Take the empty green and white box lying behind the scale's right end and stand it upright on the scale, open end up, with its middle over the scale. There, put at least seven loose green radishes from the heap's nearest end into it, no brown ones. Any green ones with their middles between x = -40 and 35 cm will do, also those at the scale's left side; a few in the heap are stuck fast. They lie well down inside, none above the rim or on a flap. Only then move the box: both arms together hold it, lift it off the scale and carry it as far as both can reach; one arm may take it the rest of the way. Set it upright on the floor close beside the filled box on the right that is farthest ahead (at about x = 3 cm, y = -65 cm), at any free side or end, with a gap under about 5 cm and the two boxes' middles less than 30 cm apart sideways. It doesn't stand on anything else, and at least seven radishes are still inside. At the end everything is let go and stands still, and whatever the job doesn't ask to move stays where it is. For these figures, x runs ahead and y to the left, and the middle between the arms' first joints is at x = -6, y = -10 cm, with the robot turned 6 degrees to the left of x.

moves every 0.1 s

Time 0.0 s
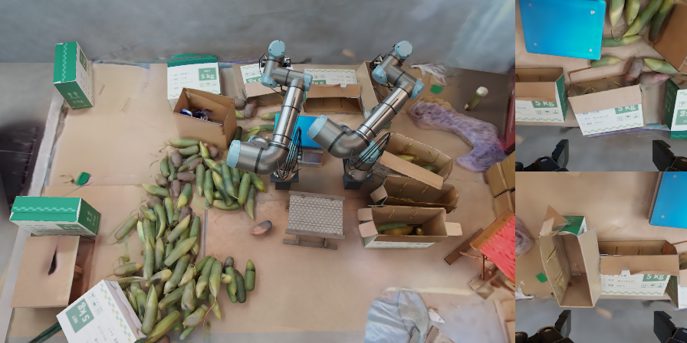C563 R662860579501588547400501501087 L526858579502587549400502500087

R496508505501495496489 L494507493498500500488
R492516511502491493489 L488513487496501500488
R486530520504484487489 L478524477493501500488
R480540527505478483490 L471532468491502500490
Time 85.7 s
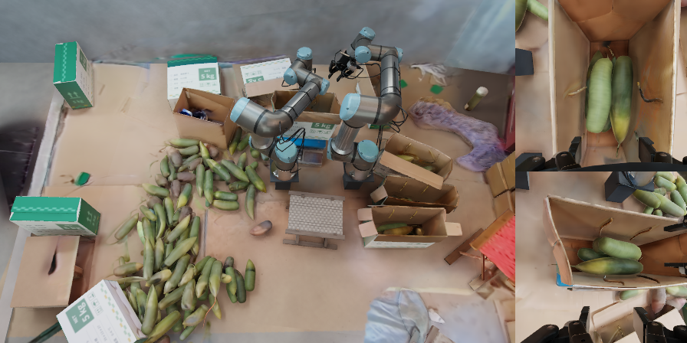C563 R608896593460591488408461507050 L570909571512599494504506600063

L501482503503500496500
L501490501
L500495501
L500497500
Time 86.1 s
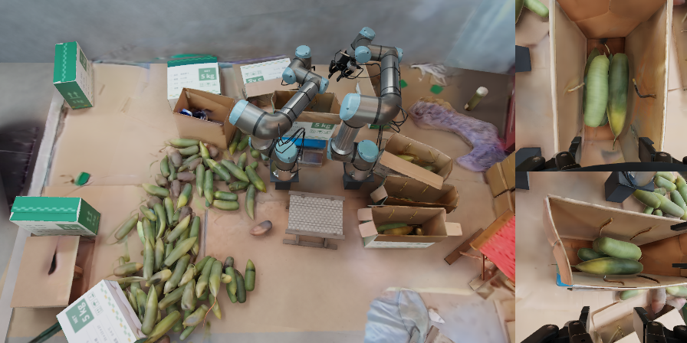C563 R608896593460591488408461507050 L570906571515599496504504600063

hold
hold
hold
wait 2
L485501507500495500508
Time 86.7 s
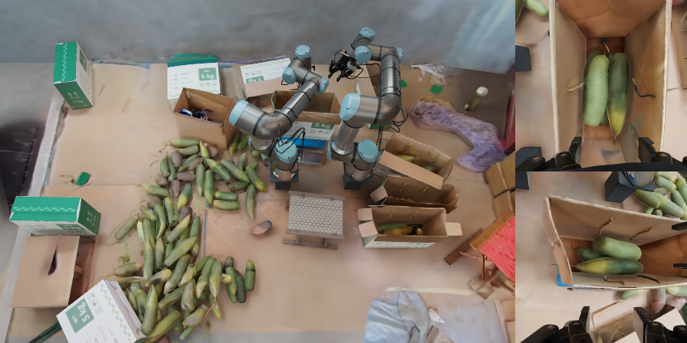C563 R608896593460591488408461507050 L570905571515599496504504600063

L470500514500490500508
L446500526500482500508
L427500535500476500508
L409500535500472500500
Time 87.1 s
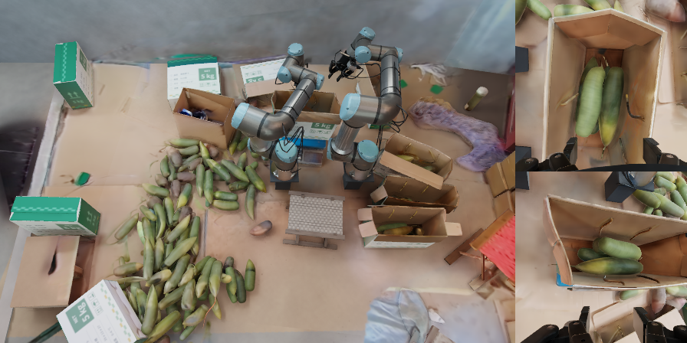C563 R608896593460591488408461507050 L559905577515599498491504600071

L396500533500470499500
L388500522499469499500
L383500511498469498500
L381502498497470497500
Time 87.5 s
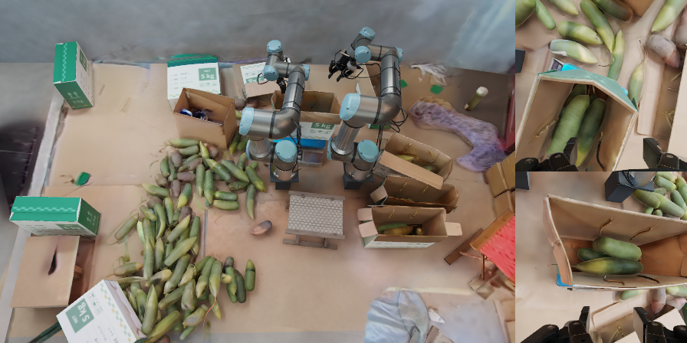C563 R608896593460591488408461507050 L533905584516599501466505594071

L381503487497470497500
L383505474497471496500
L385507465497472495500
L389510456497473495500
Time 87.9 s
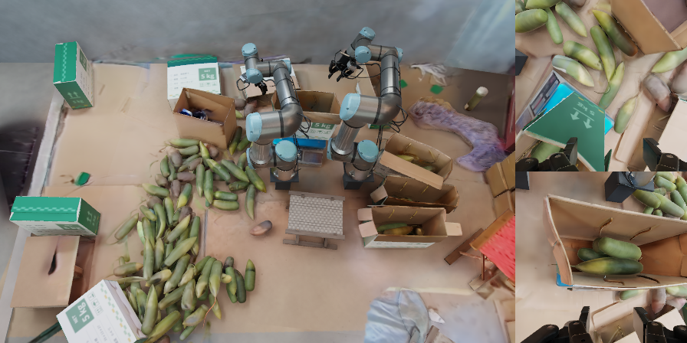C563 R608896593460591488408461507050 L505906579519598503445508583071

L392513449497474494500
L396519443497474494500
L399523438497475494500
L403528434498475494500
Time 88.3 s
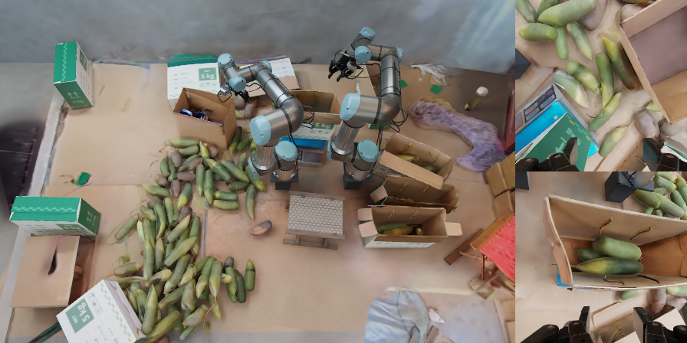C563 R608896593460591488408461507050 L479910567523597505429513569071

L407532430498475494500
L413536425499476493500
L418539421499476493500
L424542416500477493500
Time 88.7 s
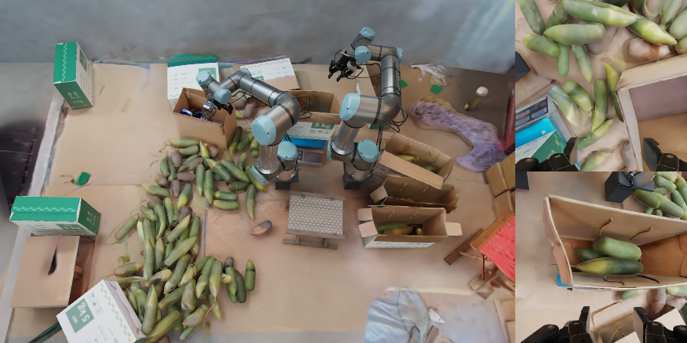C563 R608896593460591488408461507050 L457918550527596509417518553071

L429545413500477494500
L436547409501478494500
L442550406501478494500
L449552403501478494500
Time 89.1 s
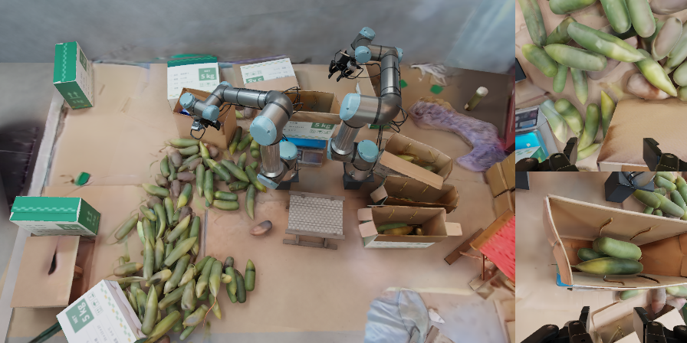C563 R608896593460591488408461507050 L440929529530594514410523536071

L455554401501478494500
L462556400502479495500
L467558400502479495500
L474563400502480495500
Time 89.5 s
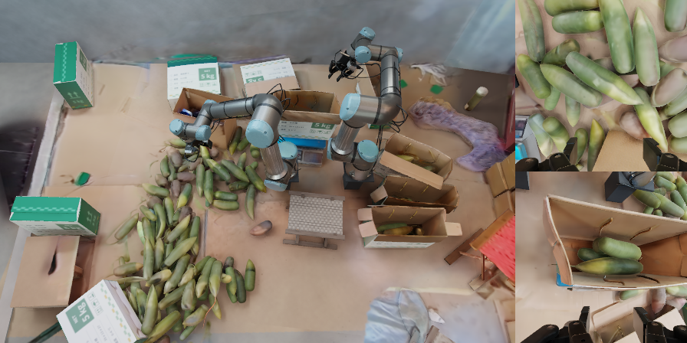C563 R608896593460591488408461507050 L429942505531593521406527520071

L480566401502480495500
L487571403503481496500
L493574404503481496500
L498574409503482496500
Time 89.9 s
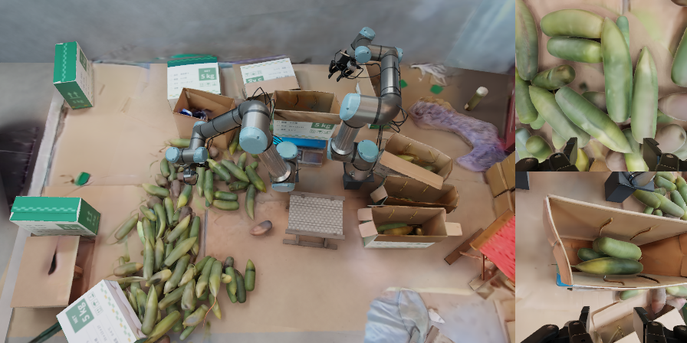C563 R608896593460591488408461507050 L425958482530591528405530505071

L501573412503483496500
L502564426502486497500
L502554438502488497500
L502538457501492498500
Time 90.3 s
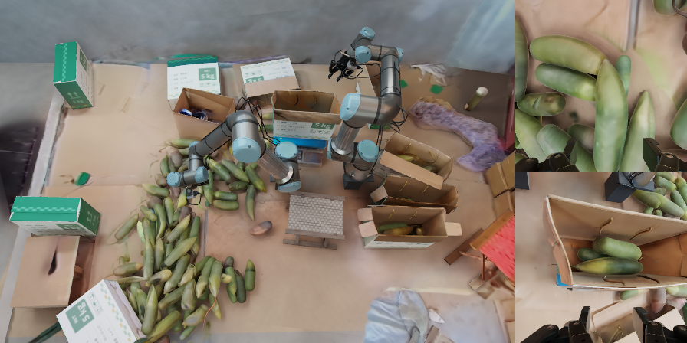C563 R608896593460591488408461507050 L425974463529590533406533494071

L501524473501495499500
L501514485501497499500
L501507493
L501504497
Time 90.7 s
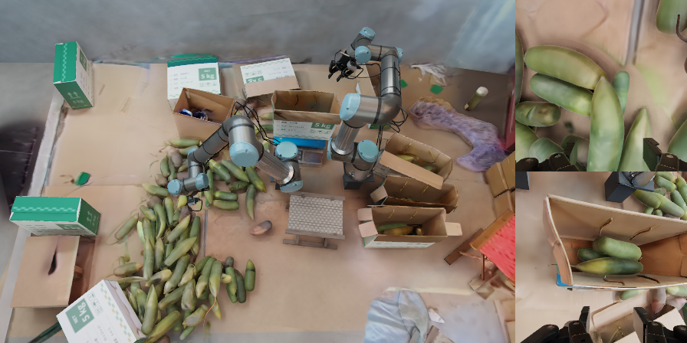C563 R608896593460591488408461507050 L425978458529589535406534491071

L500502499
hold
hold
hold
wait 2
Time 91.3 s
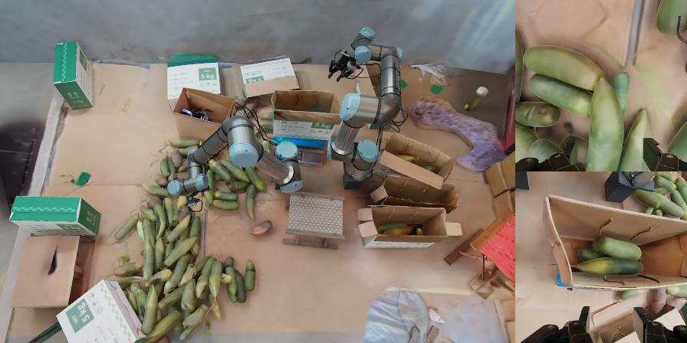C563 R608896593460591488408461507050 L425978458529589535406534490071

L504500505496500507510
L508500509493500514510
L512500514489500522510
L515499518486500529510
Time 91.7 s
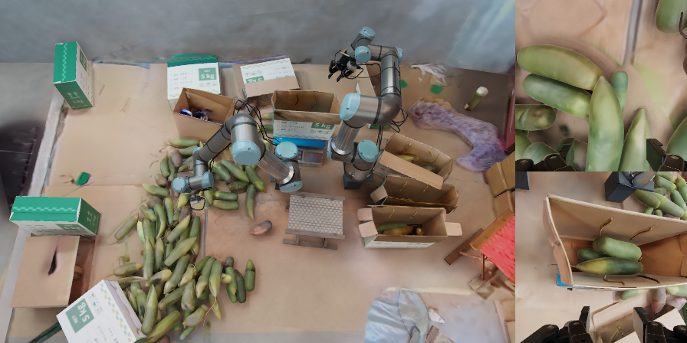C563 R608896593460591488408461507050 L426979460520593531404524489079

L517501521484499532505
L517502522484499534500
L514512521485499531500
L510522520487499527500
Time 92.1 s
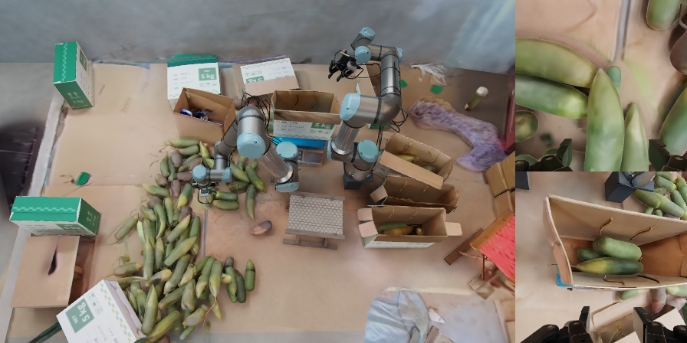C563 R608896593460591488408461507050 L430981465494598518401496487082

L503533516491500519500
L499542513494500512500
L496542510497500506500
L495539507499500503500
